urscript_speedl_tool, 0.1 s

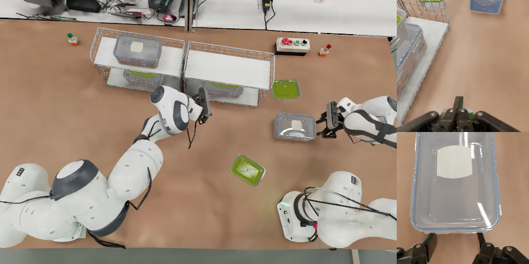R 655 1119 374, -33 94 4, 10 0 99, 59. L 109 1078 421, 61 79 9, 14 0 -99, 0. Camera 1176, 5 95 29, 100 -5 0

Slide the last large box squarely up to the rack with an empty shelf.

speedl(in_tool([0.199, -0.001, 0.073, 0.00, 0.00, 0.00]), a=5) # right
rq_move(83) # right
speedl(in_tool([0.000, 0.000, 0.000, 0.00, 0.00, 0.00]), a=5) # left
rq_move(255) # left
